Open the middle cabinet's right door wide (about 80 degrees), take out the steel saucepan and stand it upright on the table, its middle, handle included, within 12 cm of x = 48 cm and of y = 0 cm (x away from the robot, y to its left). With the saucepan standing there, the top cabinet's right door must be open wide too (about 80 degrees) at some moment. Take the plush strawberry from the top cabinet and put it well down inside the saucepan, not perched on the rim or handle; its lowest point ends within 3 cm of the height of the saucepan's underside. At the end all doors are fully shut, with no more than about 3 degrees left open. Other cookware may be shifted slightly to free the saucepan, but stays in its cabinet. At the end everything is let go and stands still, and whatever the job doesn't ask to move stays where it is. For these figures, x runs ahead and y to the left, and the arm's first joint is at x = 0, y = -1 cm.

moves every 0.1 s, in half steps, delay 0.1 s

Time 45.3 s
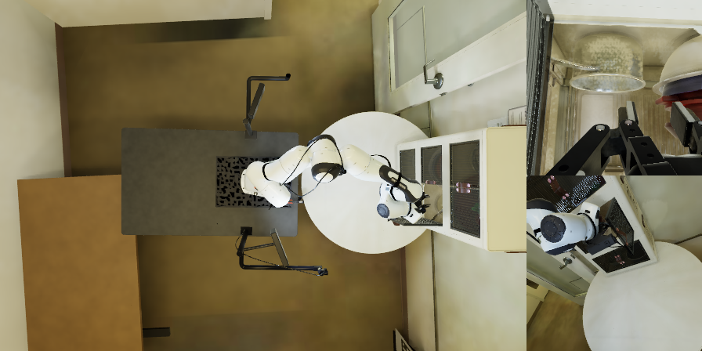C591 R710899209585552507492500600038e563829260

R524504485
R518504485
R512506486
R510504485
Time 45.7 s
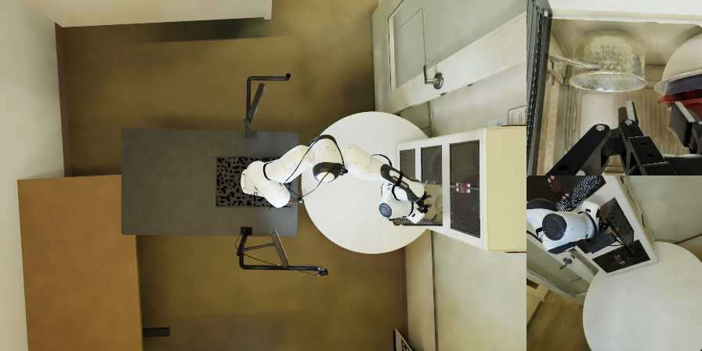C591 R712899209585552506492500600038e565831260

R510504489
R507504491
R505504493
R505504493
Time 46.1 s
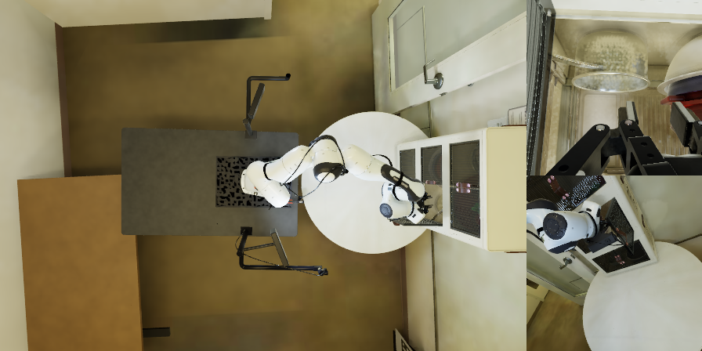C591 R712900208585553506493500600038e565832260

R505502493
R533514499500502498500
R558526505501502496500
R568534504501502494500
R584542504501504492500
R592546504500504488500
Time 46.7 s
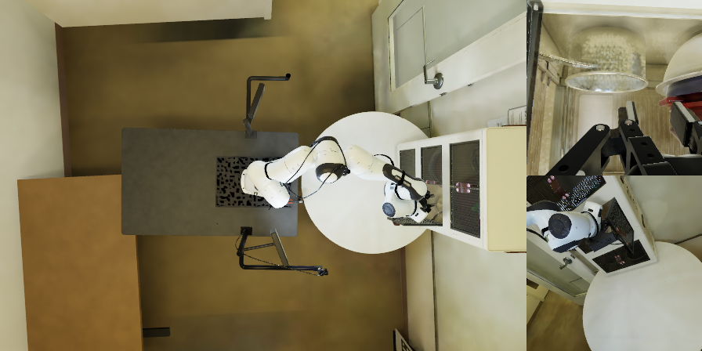C591 R718902210585552507492500600038e569836259

R589542503500504488500
R592544504500504488500
R592542504499502490500
R580534504501502490500
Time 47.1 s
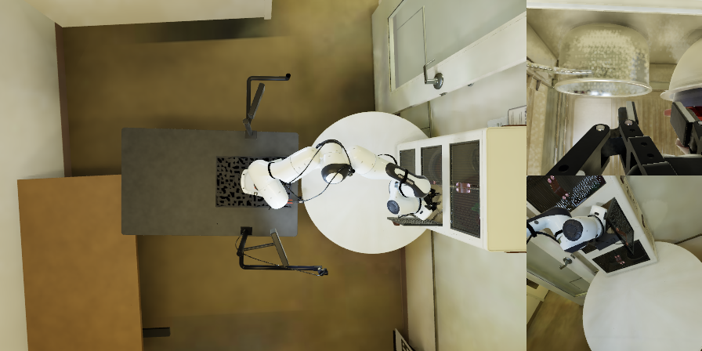C591 R728908211587548507492500600038e575847257

R575530501501502492500
R565526499501502494500
R559522501
R544518500
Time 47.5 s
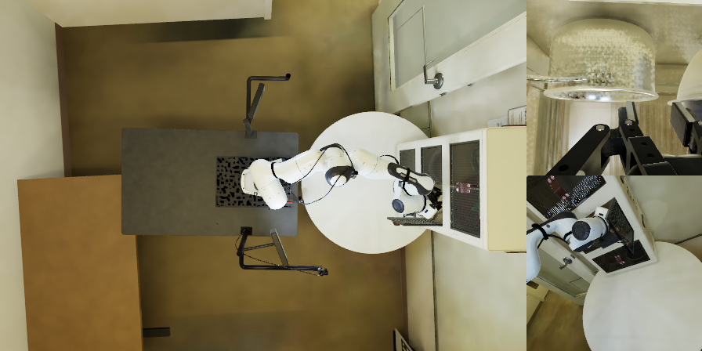C591 R737911212589546506493500600038e580857253

R538520502
R532520501
R528520500
R524520500
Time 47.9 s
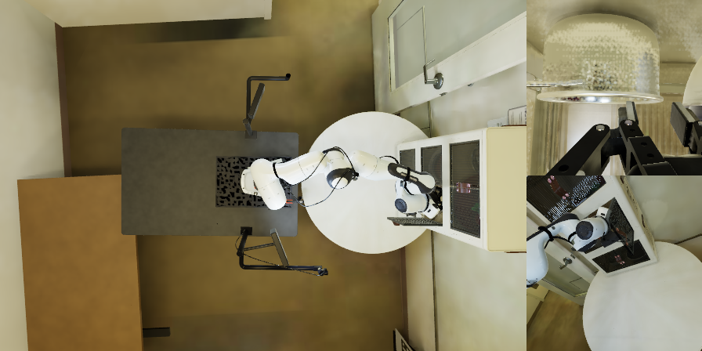C591 R742913212589545506493500600038e583863250

R522520499
R522522501
R522522501
R518522501
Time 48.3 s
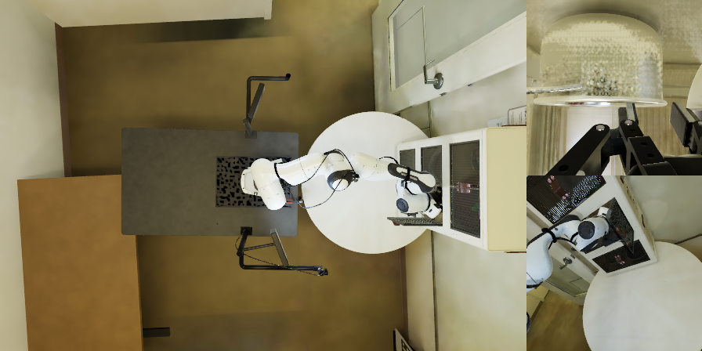C591 R744914212589545506493500600038e584867248

R514518500
R510516501
R508512501
R506510501
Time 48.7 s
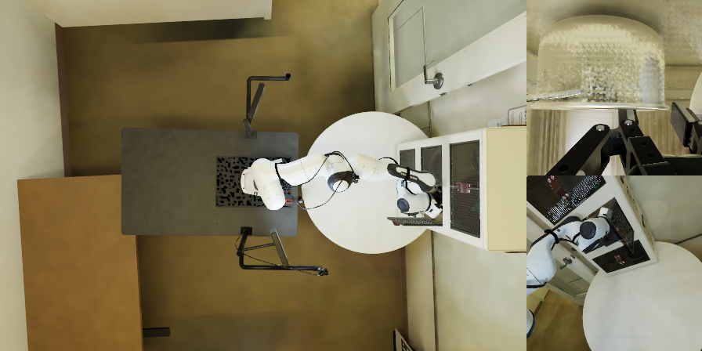C591 R746915212589544506493500600038e585869246

R504510501
R504512501
R502512500
R502514500
R504516501
R504518501
R504518501
R504516499
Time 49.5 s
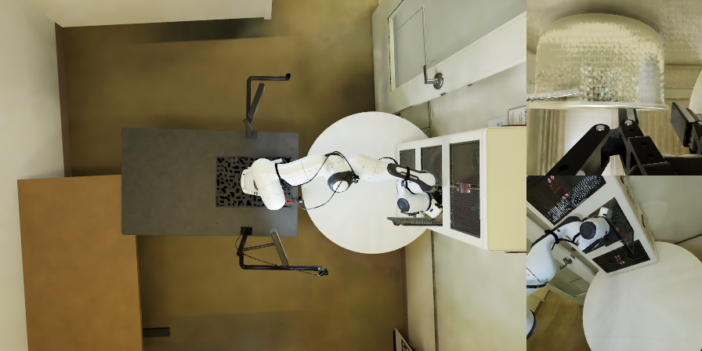C591 R746915212589544506493500600038e585870246

R504514499
R504514499
R502512500
R502514500
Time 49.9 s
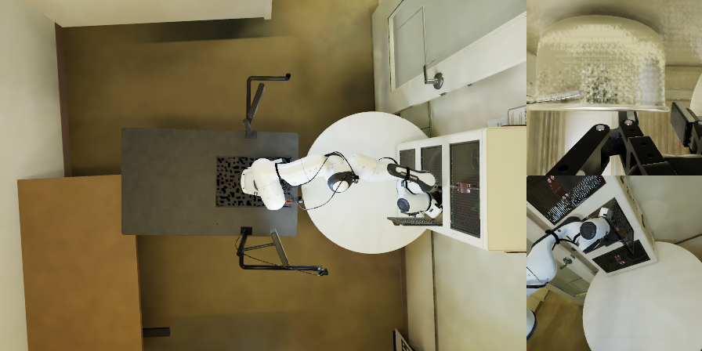C591 R746916212589544506493500600038e585870245

R502514500
R502514500
R502516500
R504520501
R504518501500500502495
R502516500500500502495
R502516500
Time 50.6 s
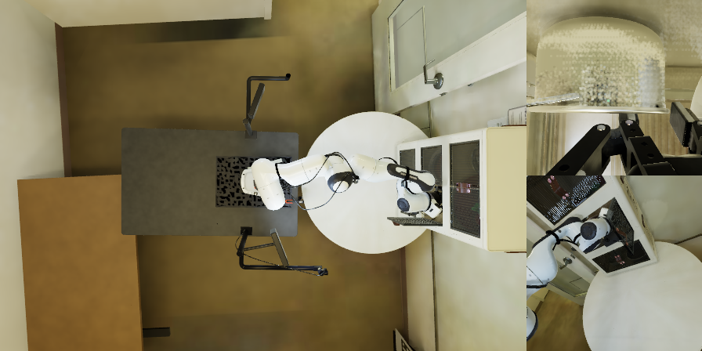C591 R746916212590544506493500600035e585871245

R500516502
R500516502
R500516502
R500516502
R500516502
R500516502
R500516502
R500516500500500502468
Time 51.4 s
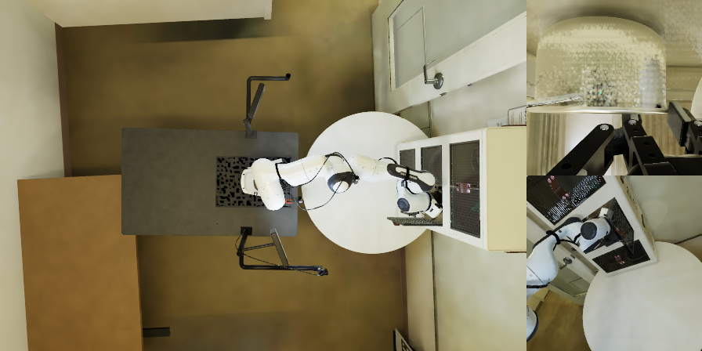C591 R747916212590544506493500600033e585871245

R498516500500500502468
R498514500500500502471
R496516499500500502481
R494518497500500502491
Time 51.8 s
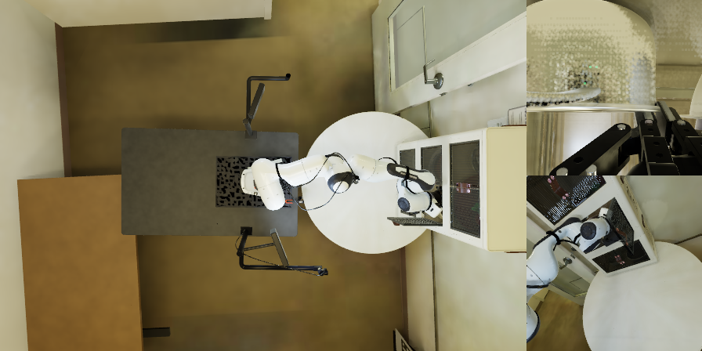C591 R747916212590544506493500600008e585872244

R496518499500500502494
R496518499500500502494
R496518499500500502494
R496518499
R496518499
R496518499
R496518499
R486510496
R477504495
R466492495
R458482494498498500494
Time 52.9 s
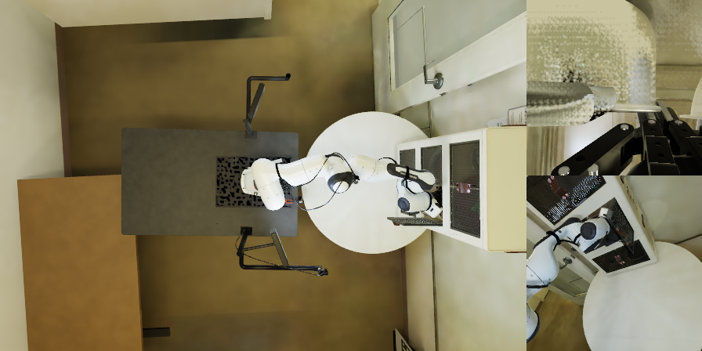C591 R747916212590544506494500600007e585871245

R452466499496496497494
R449450503497494495494
R450434507497492493494
R454418509498490490494
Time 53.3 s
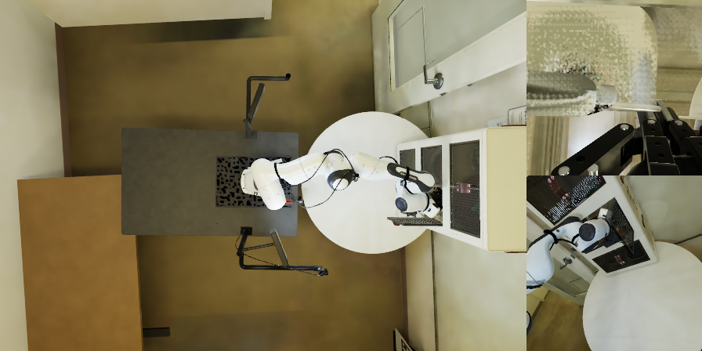C591 R743916211590544505494502600007e584867249

R462406511498490488494
R466396509498490486494
R471394508498488486494
R473392508498488486494
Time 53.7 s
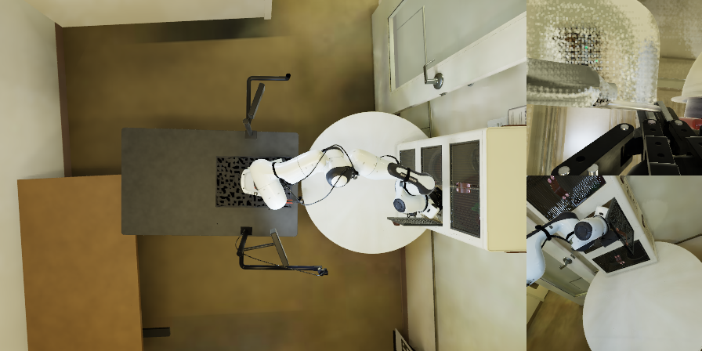C591 R740909212590542506491505599007e582860252

R475410506500490488494
R479428507500494488494
R481446507501494490494
R483454508501496490494
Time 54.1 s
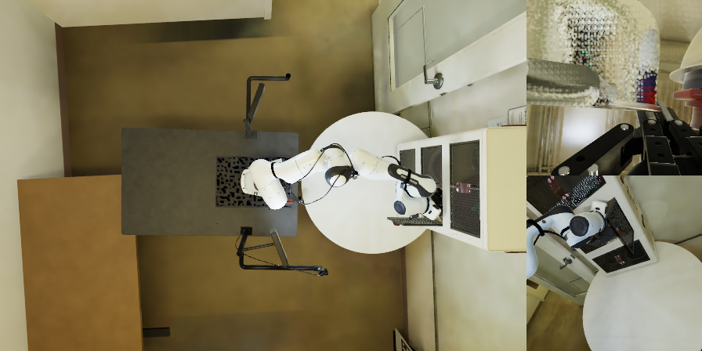C591 R739902212591541508488506599007e580855253

R485456508501496492494
R487452508501496490494
R489450506501496490494
R489448506501496490494
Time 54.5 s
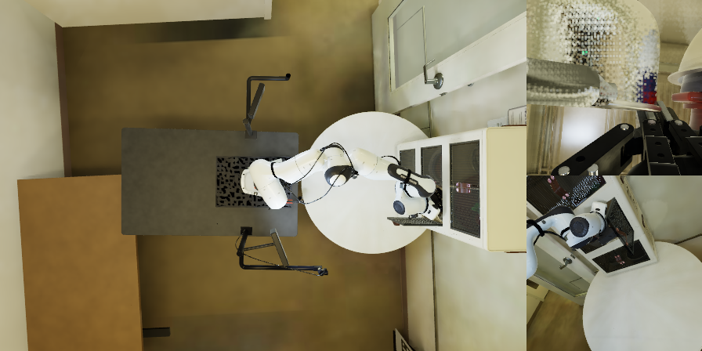C591 R738903212591541508488506599007e580855254

R489448506501496490494
R489448506501496490494
R472440514501486492494
R456434522501474492494
R438432523501474492494
R424438521501478492494
R413448526501486494494
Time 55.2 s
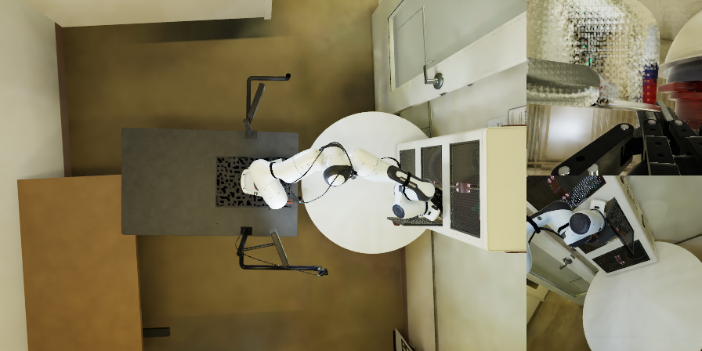C591 R735900214590540517479506598007e577849255

R410458537501490494494
R404466545501494494494
R400468546501494494494
R393468539503494492494
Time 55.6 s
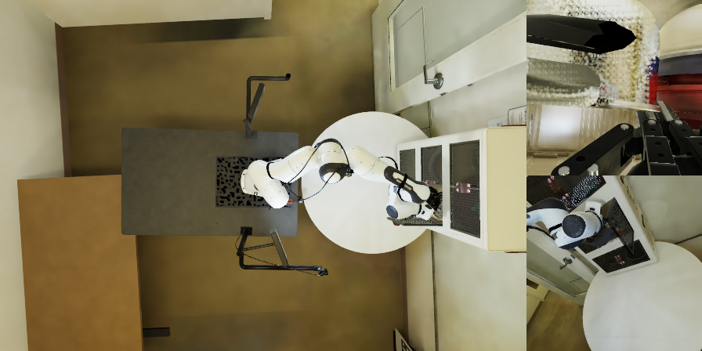C591 R725898218589541519476507597007e571840259

R386466532503494492494
R398464523503496492494
R396464519503494492494
R392466520503490492494
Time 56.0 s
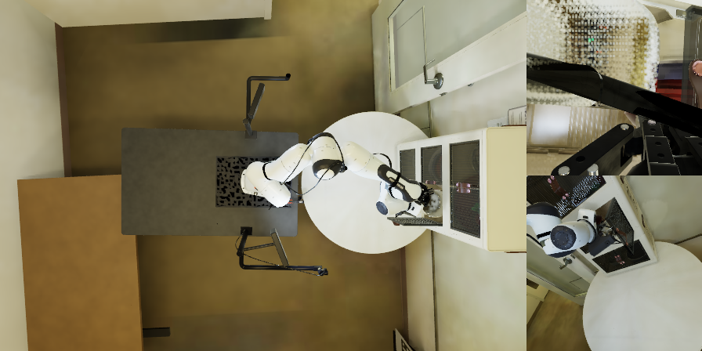C591 R713899222589542520475507597007e563831263

R386468520503490492494
R382474521503488494494
R381480525503488494494
R387484528505486495494
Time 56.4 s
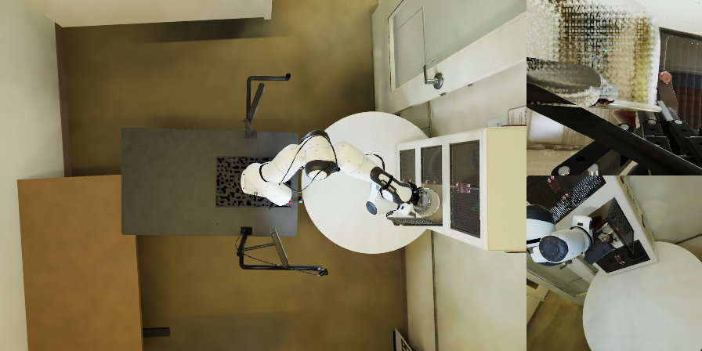C591 R699899223588543521473507596007e554822263

R392498531505482495494
R398508532505478495494
R407514529505478493494
R413524530503476492494
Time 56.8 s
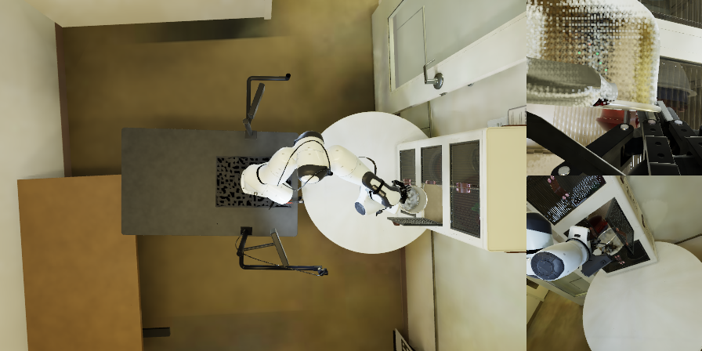C591 R686904226586545526468506595007e547814261

R421530531503476492494
R425536531503476492494
R446518524503480492494
R450520525501480490494
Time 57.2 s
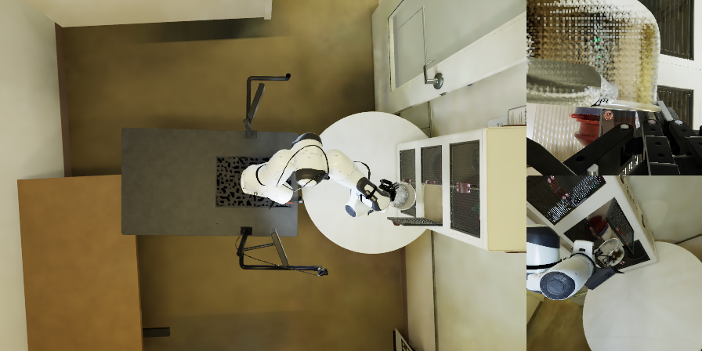C591 R674913229582545534459505591007e544812258

R452524525501480490494
R448536525501478490494
R461526518501482492494
R459532516501482492494
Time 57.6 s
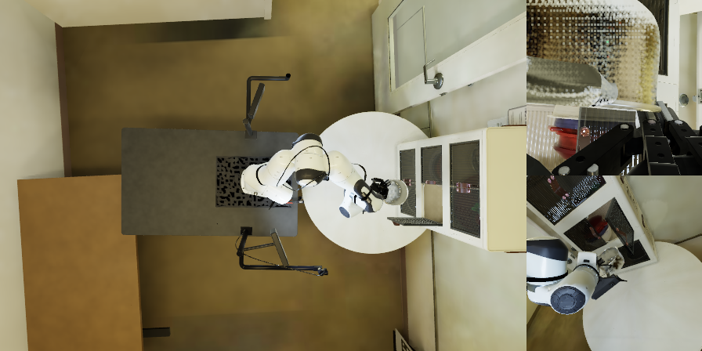C591 R667921233579545541452504588007e545812258

R459538518501480492494
R452548521501478492494
R463536515501484492494
R464540513499484492494
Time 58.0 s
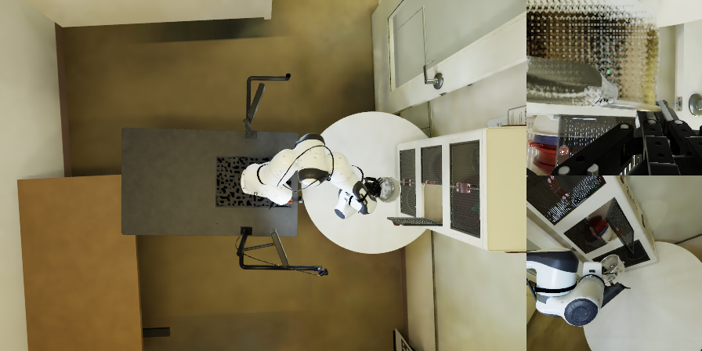C591 R660930236575545548445503584007e548815259

R463542515499482490494
R457548518501480490494
R468534511501484490494
R468538509501484492494e533534511
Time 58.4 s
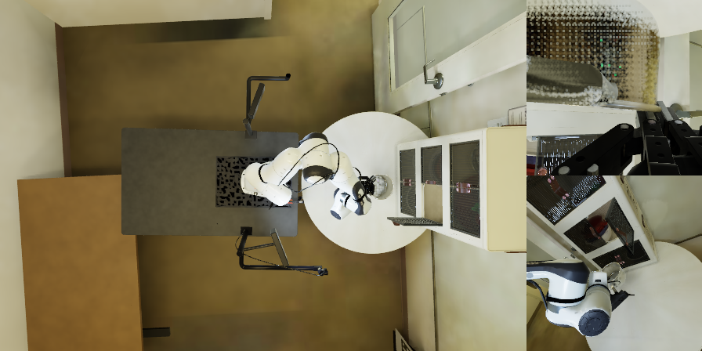C591 R653939238571545554439502579007e553819260

R468542511501484492494e536542513
R465550515501482490494
R464564513501484492494
R466570509501486492494
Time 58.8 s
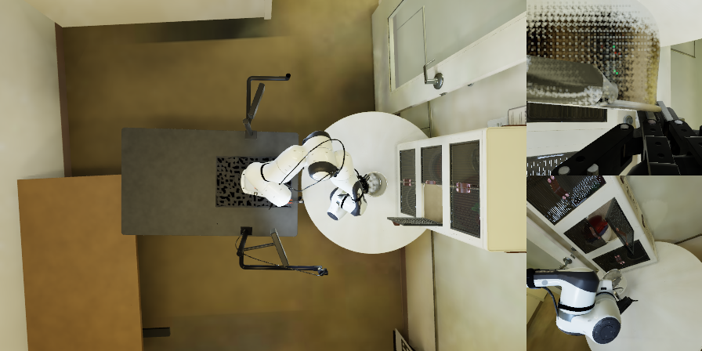C591 R647949240566545560433501574007e559826263

R473564504501488490494e548574517
R481564503502490488494e548582519
R488566502502490488494
R492566503501490490494
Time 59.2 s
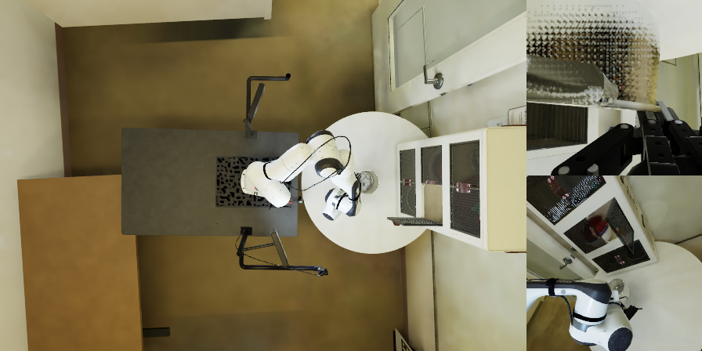C591 R639961242561546564428499569007e566837266

R496564501501490490494e540592516
R502554498504492488494e532590517
R507542497502494488494
R510536498502496488494
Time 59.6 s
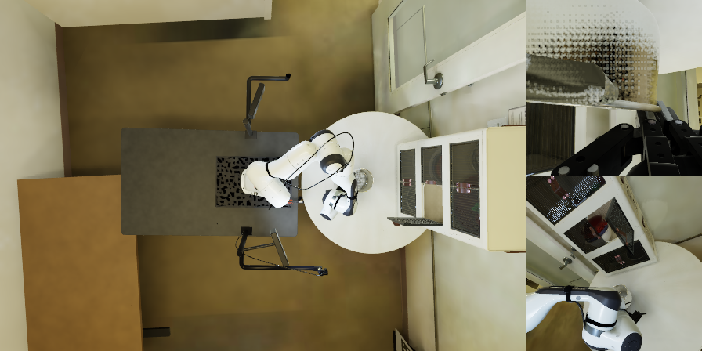C591 R635973243557546568424498565007e571849269

R516526498502500488494e512562518
R521514497502502486494e505554519
R521502495502502486494
R518500499502502488494
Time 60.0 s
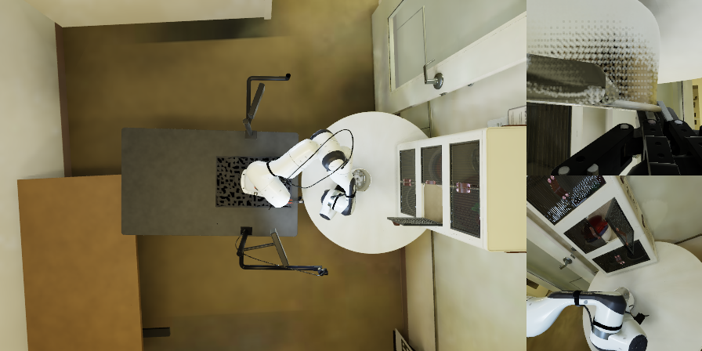C591 R634980243557546569423498564007e573859271

R518496501501502490494e495536523
R518498501501502490494e492538525
R514502500501502492494
R512506500
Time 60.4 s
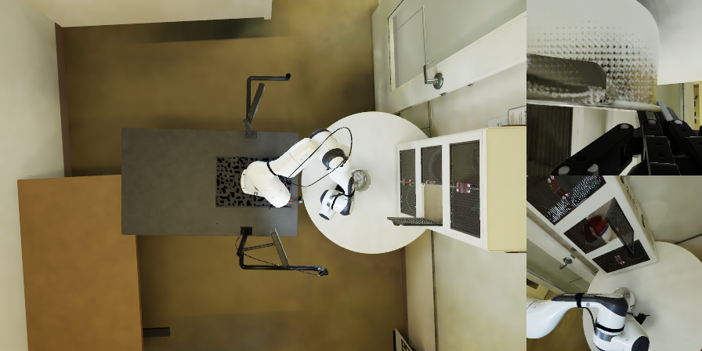C591 R635982243558544569423500564007e573864273

R510502498
R510498498e494526515
R511496496e494520513
R510496498
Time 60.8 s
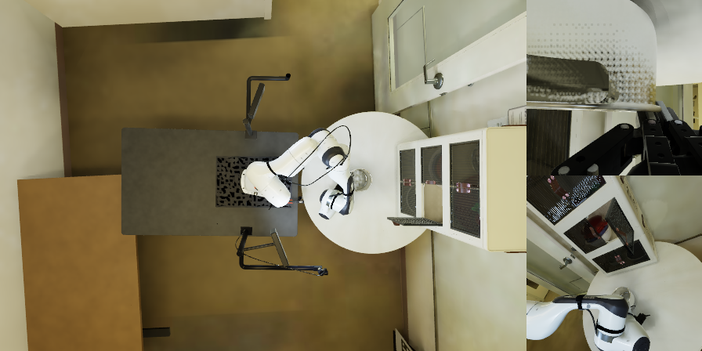C591 R635983243558543569423501564006e573866274

R508496497
R508496497
R508496497
R508496497
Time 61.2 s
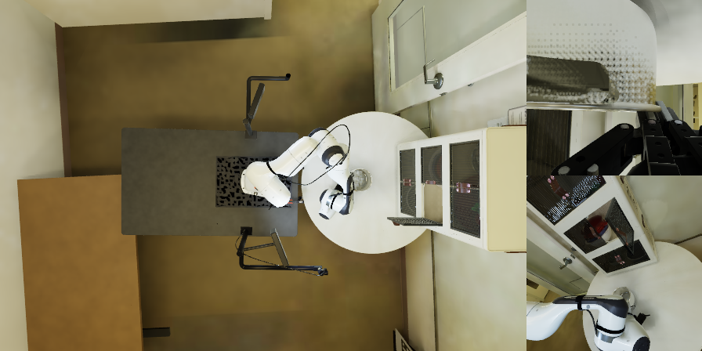C591 R636983243558543569423501564006e572867275

R508496497
R508496497
R507496497
R504496499
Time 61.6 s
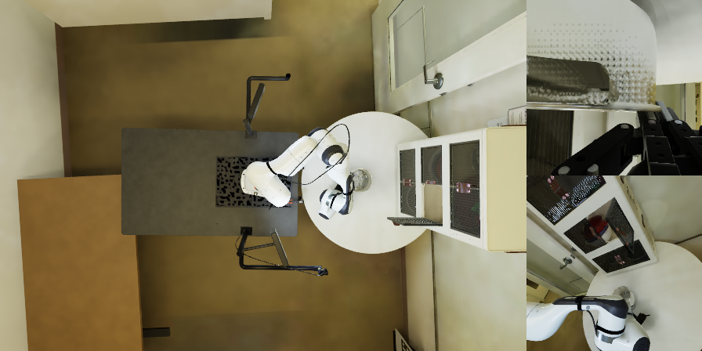C591 R636983243559543569424501565006e572868276

R504496499
R504496499
R502496498
R502496498500500500524
R502496498500500500524
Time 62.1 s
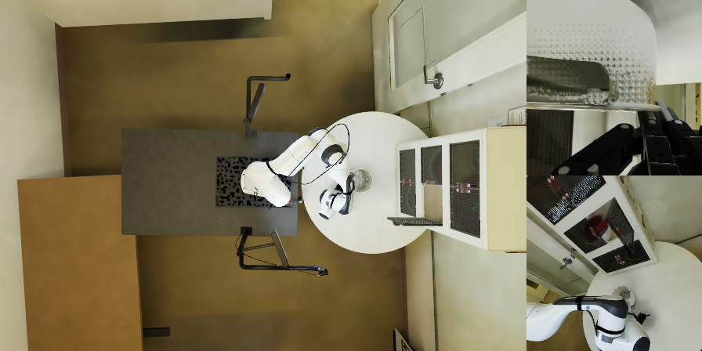C591 R636983243559543569424501565007e572869276

R502496498500500498522
R502496498500500498513
R500494498
R500494498
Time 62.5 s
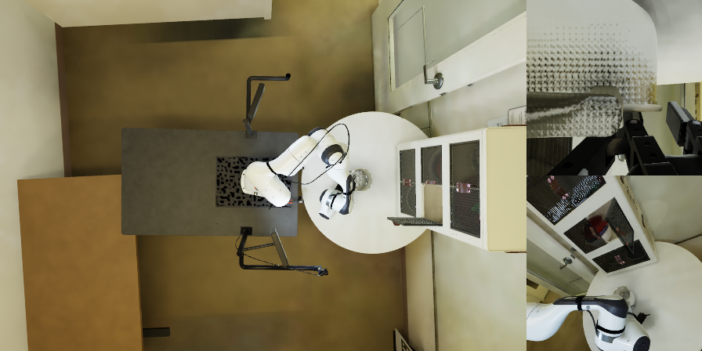C591 R637984243559543569424501564030e572869276

R501494496
R501494496
R501494496
R501494496
R501494496
R500494498
R499466496
R495438493
R493406493
R490384497502502500500
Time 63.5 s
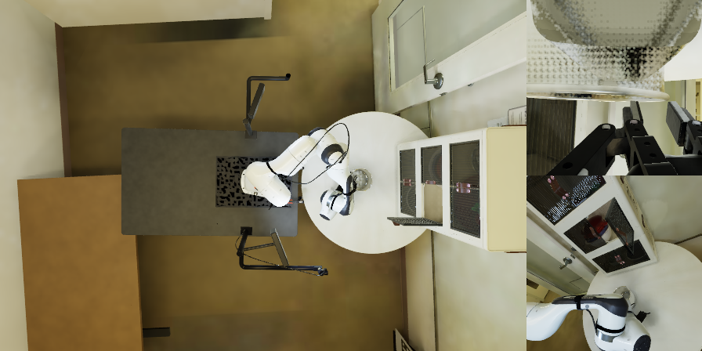C591 R638980241559542569423503564030e571868277

R493360503504504501516e455404528
R499344506508508499516e450392523
R503336507510508498526
R503336507510508498516
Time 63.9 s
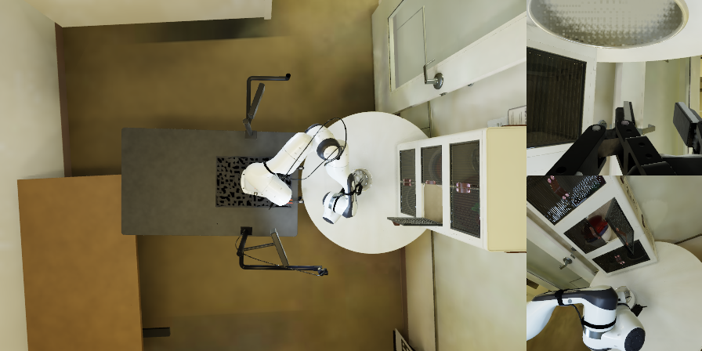C591 R641961239561541568424504565045e566860281

R505338505511508496526
R508338501513510496520
R512342500513510496523
R517348496513510496514
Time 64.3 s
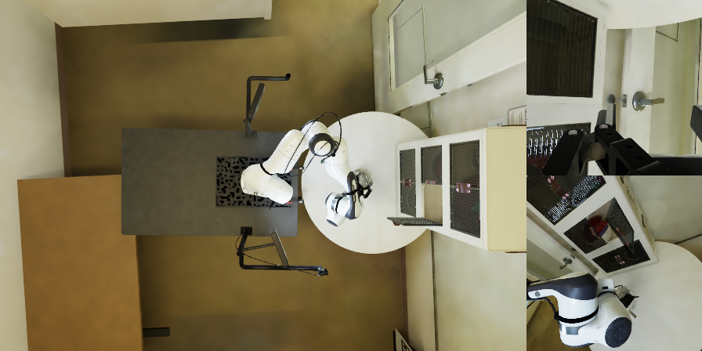C591 R645937239564536568427504568071e559848284

R525354494510510498518
R532358491510510498510
R540362490510508498500e449410472
R548366489508508499500e456418467
